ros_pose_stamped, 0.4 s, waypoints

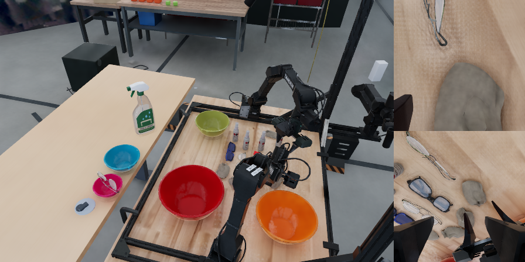R -158 -73 162, 18 17 -97, -70 72 -1, 73. L -147 6 66, -19 -70 -68, -96 27 -1, 69. Camera -33 887 981, 21 -74 -64, -96 -27 0
right_pose: {position: {x: -0.1581, y: -0.0732, z: 0.1625}, orientation: {x: -0.374, y: 0.919, z: 0.043, w: 0.116}}
right_gripper: {position: 0.0728}
left_pose: {position: {x: -0.1471, y: 0.0061, z: 0.0663}, orientation: {x: 0.554, y: -0.732, z: 0.245, w: 0.313}}
left_gripper: {position: 0.0687}

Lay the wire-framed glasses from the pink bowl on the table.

right_pose: {position: {x: -0.1580, y: -0.0735, z: 0.1624}, orientation: {x: -0.374, y: 0.919, z: 0.043, w: 0.116}}
right_gripper: {position: 0.0736}
left_pose: {position: {x: -0.1472, y: 0.0056, z: 0.0971}, orientation: {x: 0.553, y: -0.732, z: 0.245, w: 0.313}}
left_gripper: {position: 0.0689}
